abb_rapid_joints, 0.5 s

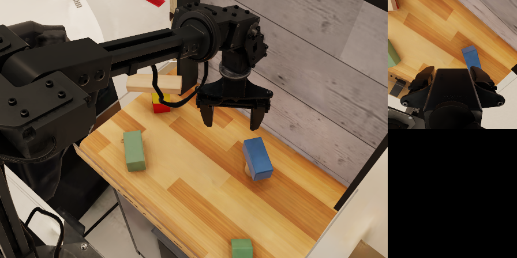R joints -3 13 13 -3 68 -35, 321 -22 126, -4 -7 -100, 55 -83 4, 52. Camera 33 -195 597, 42 36 -83, 65 -76 0
MoveAbsJ [-2.8,13.4,12.5,-2.9,67.6,-35.3], vmax, fine, tool0;
g_MoveTo 52.0;

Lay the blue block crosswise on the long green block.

MoveAbsJ [-10.8,17.6,11.1,-0.5,63.1,-56.6], vmax, fine, tool0;
